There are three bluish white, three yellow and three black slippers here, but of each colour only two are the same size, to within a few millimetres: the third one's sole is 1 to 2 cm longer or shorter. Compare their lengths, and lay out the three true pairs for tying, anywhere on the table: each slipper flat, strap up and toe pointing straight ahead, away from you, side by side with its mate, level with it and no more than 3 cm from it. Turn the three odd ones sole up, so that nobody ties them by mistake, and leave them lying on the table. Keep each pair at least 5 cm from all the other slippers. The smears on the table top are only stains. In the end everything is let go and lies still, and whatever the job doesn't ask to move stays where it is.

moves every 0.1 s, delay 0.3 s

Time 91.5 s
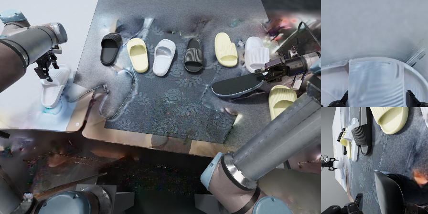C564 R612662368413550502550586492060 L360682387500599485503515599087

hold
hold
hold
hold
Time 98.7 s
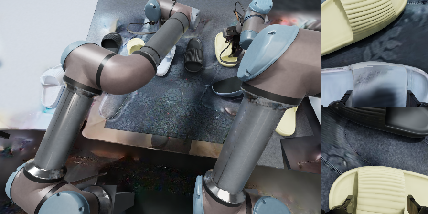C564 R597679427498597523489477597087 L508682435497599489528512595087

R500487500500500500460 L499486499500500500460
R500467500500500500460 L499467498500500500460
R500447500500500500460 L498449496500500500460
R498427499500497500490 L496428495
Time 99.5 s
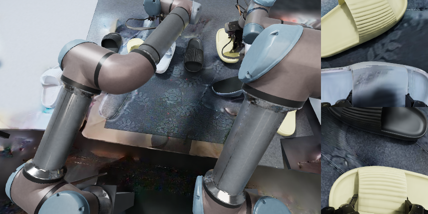C564 R597670427497597522488477597071 L507674434496599488528512595076

R454477455500442500490 L430471470500496500490
R445496445500430501490 L415490465500495500490
R440509439500423501490 L405503461500495500490
R437515435500418501490 L399511459500494500490
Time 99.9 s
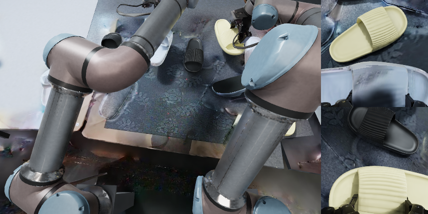C564 R593654424494597522474478594071 L503658431497599489527512595076

R436519433501416501490 L396515457500494500490
R435520432501416501490 L395517457501494500490
R435521432501415501490 L395517457501494500490
R436521432500415501490 L395518457501494500490
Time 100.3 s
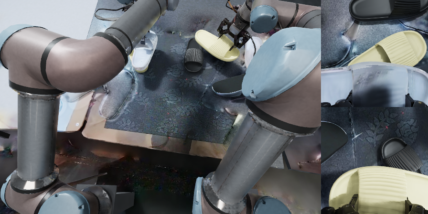C564 R580654411483598514426478564071 L482656423497599488523512596076

R436521432500415501490 L395518457501494500490
R437521432500415501490 L395518457500494500490
R437521432500415501490 L394518457500494500490
R438522432500415500490 L395518456500494500490
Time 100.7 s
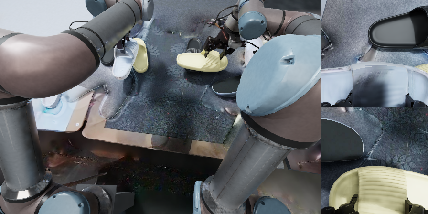C564 R562659393477597498403477491071 L454661412498599488518512598076

R439523433500415500490 L395518456500494500490
R444528439500423500490 L396519457501494500490
R450532445499430500490 L396520457501495500490
R462536458500446500490 L406525462501495500490
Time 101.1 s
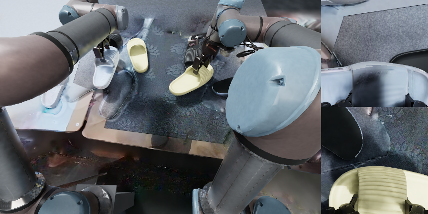C564 R546665377484597484432477430071 L428666402498599488513512598076

R472538469500460500490 L416530465500496500490
R482533480500475500490 L436533473500496500490
R490527488500485500490 L452535480
R495518494500492500517 L470532487
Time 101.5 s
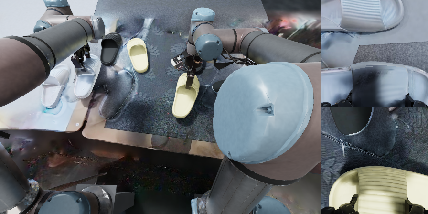C564 R534672364496597477483477404071 L404671393499599488509512599076

R497512497500496500517 L482526492
R499507499500498500517 L490517495500500500514
R499504499500499500517 L495511497500500500512
R500503500500500500512 L497506498500500500512
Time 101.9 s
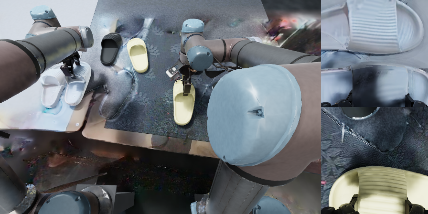C564 R531678360500597477499477403071 L391679388500599488506512599075

L498503499500500500512
L499502499500500500511
hold
hold
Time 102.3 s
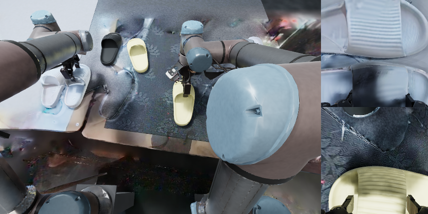C564 R530679360500597477500477403087 L390682387500599488506512599082

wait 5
R500492501 L499492501
R500486503 L499484502
R501469507 L502467505
R503454511 L504450509
R515445512 L516441518500498500500
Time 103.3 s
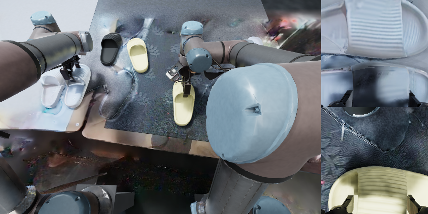C564 R530680360500597477499477403087 L390683387500599488506512599087

R527441511501501500500 L527438526500497500500
R549450507502503499500 L547448538500494500500
R567460502503504499500 L563460547500493500500
R584471497504505499500 L577473554500491500500
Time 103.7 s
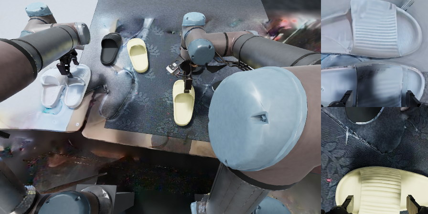C564 R532671362500597477499477403087 L390674389500599488505512599087

R596479493504505499500 L587486559499490500500
R603483490504506499500 L593492562499489500500
R607484489505506499500 L597496564498489500500
R609484488505506499500 L598498564498489500500
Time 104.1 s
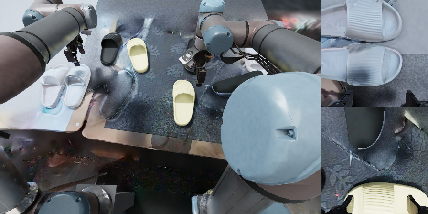C564 R546661363500598479496479402087 L404663399500599488500512599087

R610484488505506499500 L599499565498489500500
R610483488505507499500 L599499564498489500500
R610483487505507499500 L599499564499489500500
R610483487504507499500 L593499559499490500500
